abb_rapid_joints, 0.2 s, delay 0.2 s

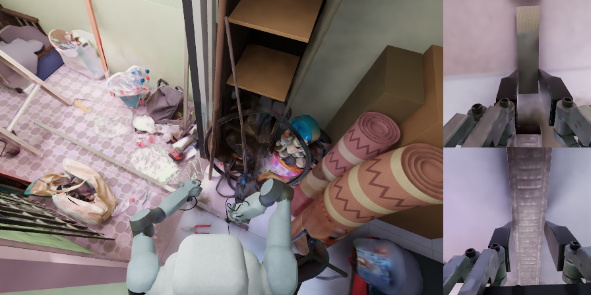R joints 12 77 -123 81 -82 6 -12, 355 -83 24, 12 23 -96, -89 47 0, 32. L joints 22 -70 44 -54 -138 -13 -63, 489 169 27, 8 15 -99, 88 -47 0, 19. Camera 26 -12 1563, 49 -3 -87, -2 -100 2
T_ROB_R: MoveAbsJ [11.5,76.8,-123.5,81.2,-82.5,5.6,-12.1], vmax, fine, tool0;
T_ROB_R: g_MoveTo 31.7;
T_ROB_L: MoveAbsJ [21.5,-70.4,44.1,-53.7,-137.7,-13.2,-62.8], vmax, fine, tool0;
T_ROB_L: g_MoveTo 19.2;

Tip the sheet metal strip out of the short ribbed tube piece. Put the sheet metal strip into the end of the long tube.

T_ROB_R: MoveAbsJ [10.4,75.9,-119.7,80.1,-84.2,9.5,-11.9], vmax, fine, tool0;
T_ROB_R: g_MoveTo 26.2;
T_ROB_L: MoveAbsJ [20.8,-69.8,43.6,-51.2,-138.2,-10.6,-61.6], vmax, fine, tool0;
T_ROB_L: g_MoveTo 13.6;
